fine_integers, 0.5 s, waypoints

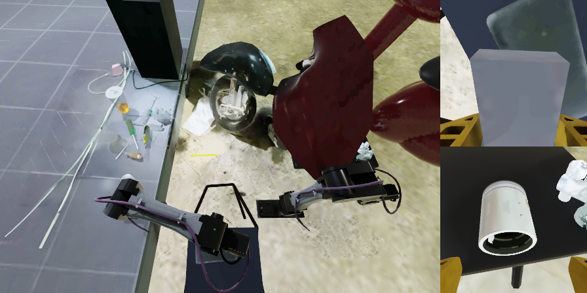R 165 -626 90, 88 -17 -44, -18 -98 3, 78. L -120 -13 143, -3 -1 -100, -94 35 3, 49. Camera -136 -27 896, 46 -1 -89, -2 -100 1
16470,-62579,9003,25626,-2076,15863,7812,-11977,-1257,14345,17722,-25527,-147,4929

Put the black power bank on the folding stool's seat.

16478,-62605,8987,25613,-2068,15873,7832,-23732,-573,16438,21861,-22625,-64,782
